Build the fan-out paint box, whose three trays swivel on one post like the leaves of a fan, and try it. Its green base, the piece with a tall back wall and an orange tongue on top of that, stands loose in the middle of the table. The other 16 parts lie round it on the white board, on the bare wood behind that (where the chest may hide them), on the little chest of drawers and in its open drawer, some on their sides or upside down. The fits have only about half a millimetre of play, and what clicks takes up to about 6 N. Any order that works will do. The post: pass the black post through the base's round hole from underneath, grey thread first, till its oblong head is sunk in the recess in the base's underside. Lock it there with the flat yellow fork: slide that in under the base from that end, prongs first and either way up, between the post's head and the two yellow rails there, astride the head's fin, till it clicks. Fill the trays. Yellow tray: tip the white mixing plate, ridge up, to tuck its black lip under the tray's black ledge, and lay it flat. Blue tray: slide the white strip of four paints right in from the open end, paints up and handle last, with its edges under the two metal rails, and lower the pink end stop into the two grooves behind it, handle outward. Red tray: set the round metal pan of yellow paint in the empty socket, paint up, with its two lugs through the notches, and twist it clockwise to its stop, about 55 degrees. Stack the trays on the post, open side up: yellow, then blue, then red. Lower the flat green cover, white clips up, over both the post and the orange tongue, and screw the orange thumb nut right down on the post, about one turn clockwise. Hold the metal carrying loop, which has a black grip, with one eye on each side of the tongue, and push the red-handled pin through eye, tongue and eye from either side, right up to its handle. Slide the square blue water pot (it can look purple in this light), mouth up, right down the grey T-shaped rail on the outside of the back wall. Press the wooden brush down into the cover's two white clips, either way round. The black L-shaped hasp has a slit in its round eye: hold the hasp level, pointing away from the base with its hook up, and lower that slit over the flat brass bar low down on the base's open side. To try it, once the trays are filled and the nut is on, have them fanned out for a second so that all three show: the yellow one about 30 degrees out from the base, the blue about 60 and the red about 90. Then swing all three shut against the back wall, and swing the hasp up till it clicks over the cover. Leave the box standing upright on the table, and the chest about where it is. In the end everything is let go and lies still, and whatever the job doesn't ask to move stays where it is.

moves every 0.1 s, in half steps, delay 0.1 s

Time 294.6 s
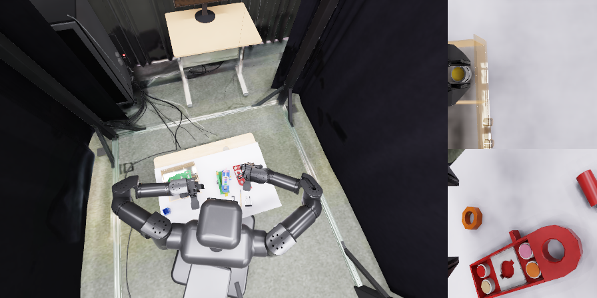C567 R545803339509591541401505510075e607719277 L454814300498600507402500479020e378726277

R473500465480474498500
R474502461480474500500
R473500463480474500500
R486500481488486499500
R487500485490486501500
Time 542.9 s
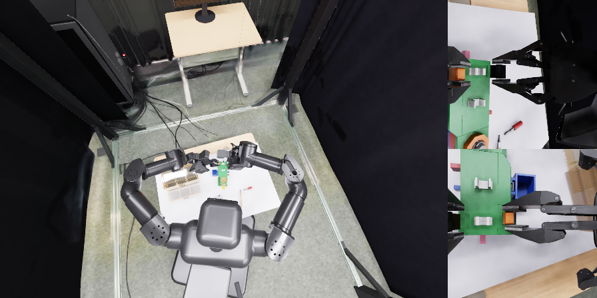C567 R511794343470595500498499600023e583705295 L496793341584554501501500400016e391719294

R496504500
R488504501
R484504500
R482504500
R486504499
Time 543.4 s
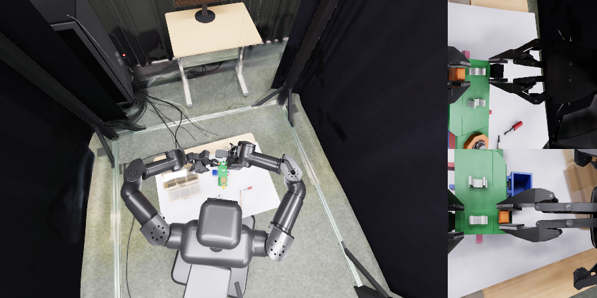C567 R508794343471596500499500600023e582705296 L496793341584554501501500400016e391719294

R486504499
R484504498
R484504498
R490504499
R496502500
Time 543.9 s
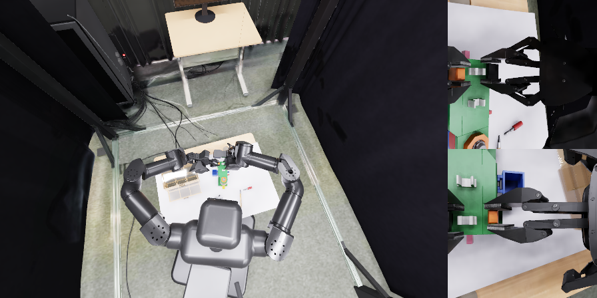C567 R506795343471596500499500600023e580706297 L496793341584554501501500400016e391719294

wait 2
R494502499
R490502499
R490502499
R494500499
hold
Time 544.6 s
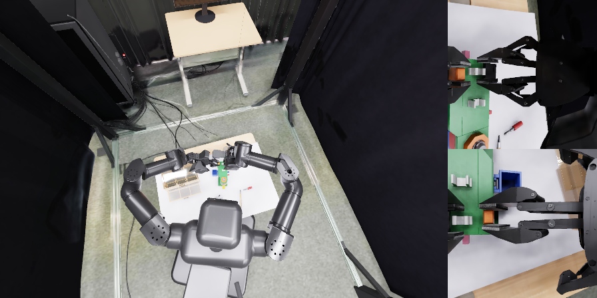C567 R505795343471596500499500600022e579706297 L496793341584554501501500400016e391719294

hold
R494500499
R492500499
R494500499
R494500499
R494500499
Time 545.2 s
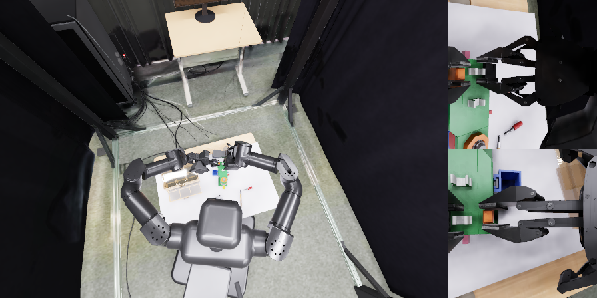C567 R505795343471596500500500600022e578706298 L496793341584554501501500400016e391719294

R494500499
R494500499
R494500499
R494500499
R494500499
R494500499
R494500499
R494500499
R494500499
R494500499
R494500499500498502514
R494500499500498502511
R498500498500498500507
R506504499
R506504499
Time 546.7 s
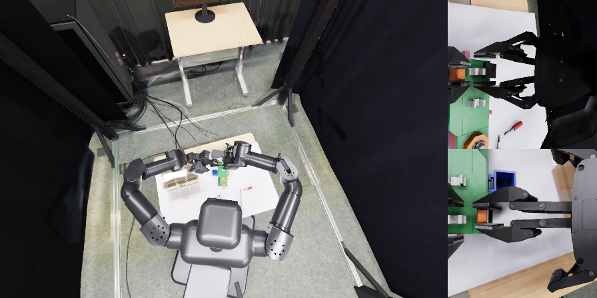C567 R503794343470595500498499600032e578706297 L496793341584554501501500400016e391719294

R506506499
R514502499
R520498500
R520498502
R524494502
R528490501
R524494502
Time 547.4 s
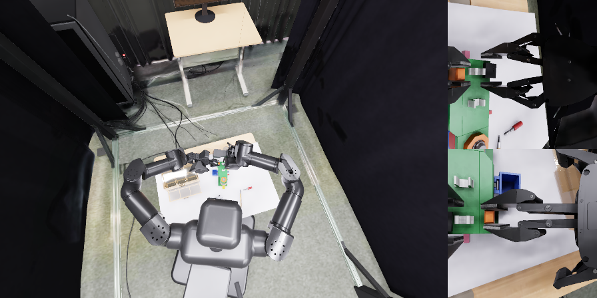C567 R506793344470595500498500600032e580705297 L496793341584554501501500400016e391719294

R514500501
R508504497
R508504499
R508504499
R508504499
R508504499
R508504499
R510504501
R508502501
R504502500
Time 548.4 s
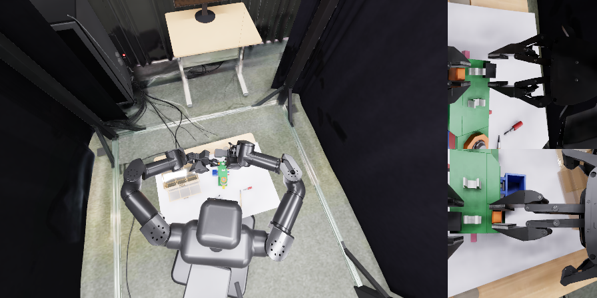C567 R507792344470595500498500600032e582704296 L496793341584554501501500400016e391719294

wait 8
R502488496
R503476494502496498500
R503468494504494498500
R501466494504494500500
R503468494502494500500
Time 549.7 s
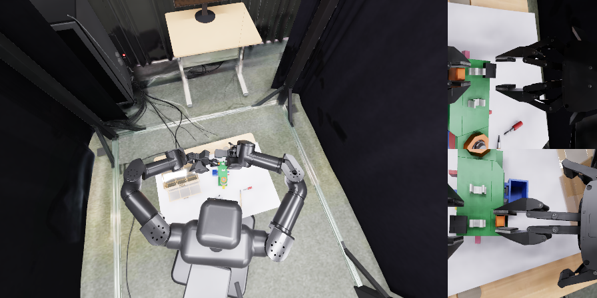C567 R508788342472596500495499600032e583701295 L496793341584554501501500400016e391719294

R505480488506488499500
R508494481510482497500
R513504471509480495500
R510502479504486496500
R508500481504486498500
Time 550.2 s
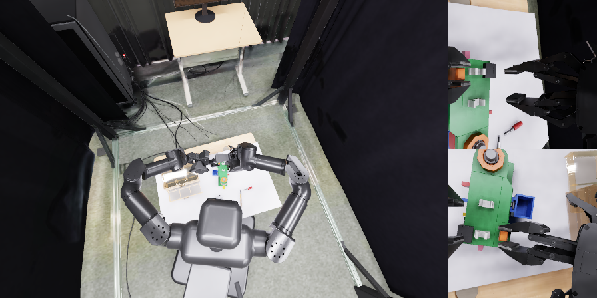C567 R511786338474597502482493598032e587698293 L496793341584554501501500400016e391719294

R510502479508482497500
R513504471509480495500
R508502479504486496500
R508502479504486496500
R510502477506482497500
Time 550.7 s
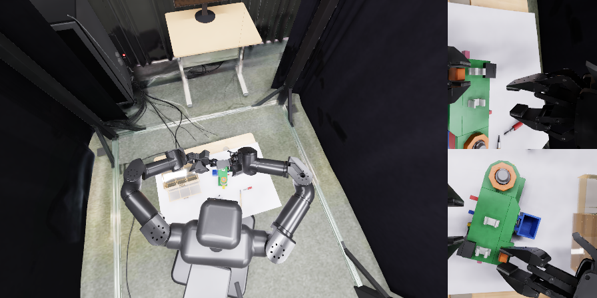C567 R513787333477597505468488594032e590696291 L496793341584554501501500400016e391719294

R513504471506478497500
R510502481504486496500
R510502479504486496500
R510502477507482495500
R513504471507480495500
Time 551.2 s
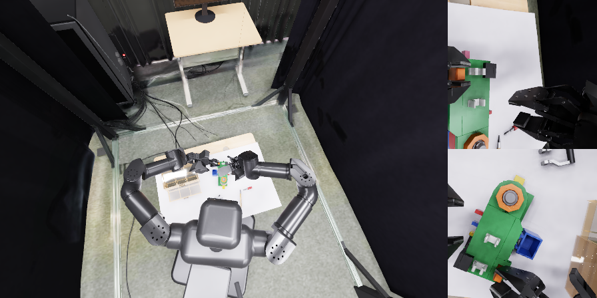C567 R516788328480598507453485587032e592694289 L496793341584554501501500400016e391719294

R508502479504486496500
R510502479504486496500 L508500499
R510502477507482495500 L516500502
R513504469505480494500e503478492 L522500504
R508502479502486496500 L516500502
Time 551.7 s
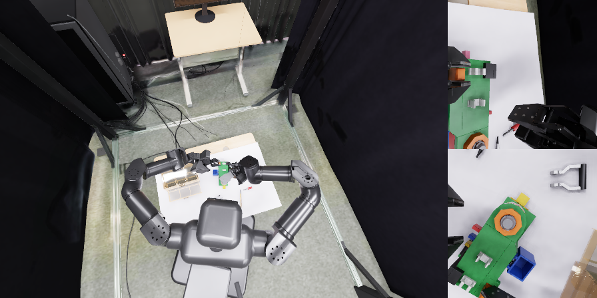C567 R518789321483598509440483578032e594691288 L498793342584554501501501400016e392719295

R510502483504486496500 L516500502
R510504479507482495500 L520500504
R513508471507480495500 L522500504
R508504479504486496500 L516500502
R508506479502486496500 L516500502
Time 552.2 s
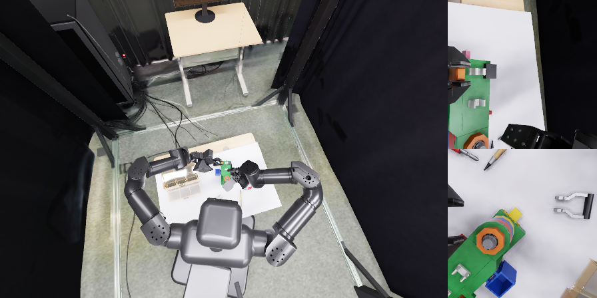C567 R521790316486598511429482568032e595688286 L502793343584554501501501400016e395720297

R510508479505482494500 L518500502
R513512473505480494500 L520500504
R508510477502484496500 L516500502
R508510477503486494500 L510500501
R510510477505482494500 L504498498
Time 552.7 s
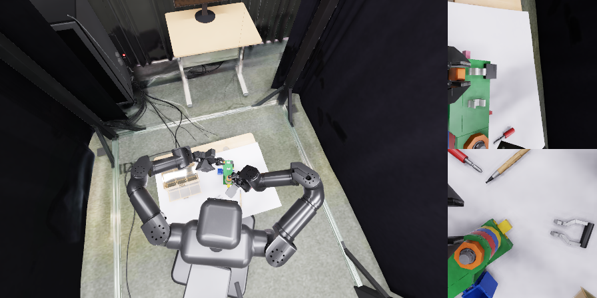C567 R523792312489599513419483556032e595686286 L505793344584554501501501400016e397720298

R511512473505480494500
R508510479503486494500
R508510477503484494500
R510510477505482494500
R511512471503482494500
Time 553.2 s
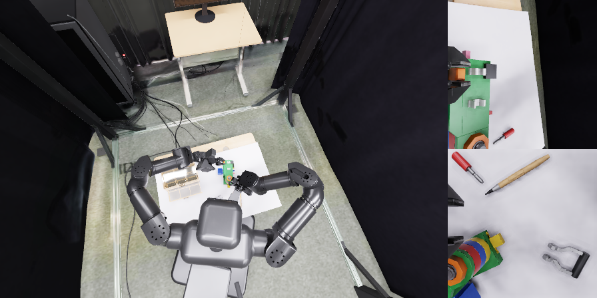C567 R525795306492598515410486542032e593684286 L505793344584554501501501400016e398720299

R508510477502484496500
R508510479503484494500
R510510477503482492500
R510510475503482494500
R510510477503486494500
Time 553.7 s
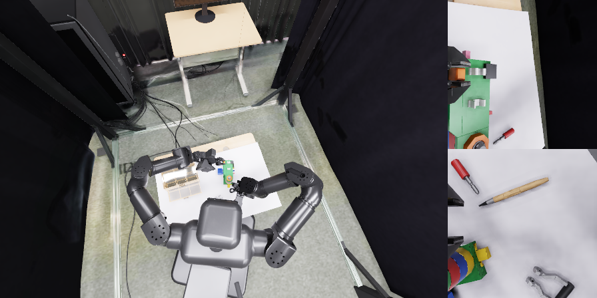C567 R528797301494598518404490527032e590682287 L505793344584554501501501400016e398720299

R510510479501486494500
R508508481500486496500
R508506483502488496500
R506506482502490496500
R506506484500490496500
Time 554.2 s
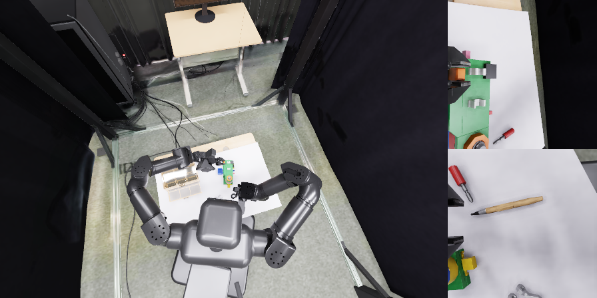C567 R530799297497598519402493516032e588680288 L505793344584554501501501400016e398720299

R505506486500492496500
R503504490500494498500
R503504488500494498500
R503504490500492498500
R503504490500494498500
